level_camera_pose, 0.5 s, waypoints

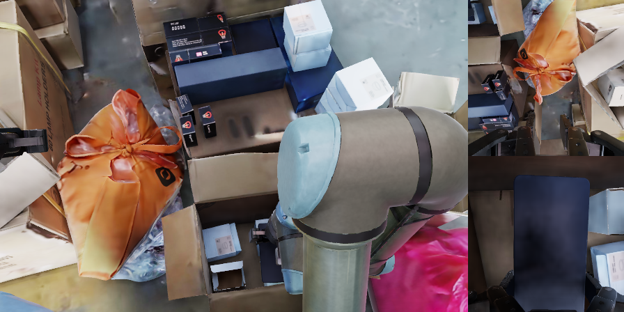R 107 1063 219, -7 100 1, -100 -7 -5, 78. L -289 471 234, -3 87 49, -100 1 -7, 32. Camera 1200, 0 91 41, 100 0 0
R527766305493600501400493495078 L428618309497587549400501493032

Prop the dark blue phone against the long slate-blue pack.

R524718305491600501401491494038 L428618308497587549400501493030
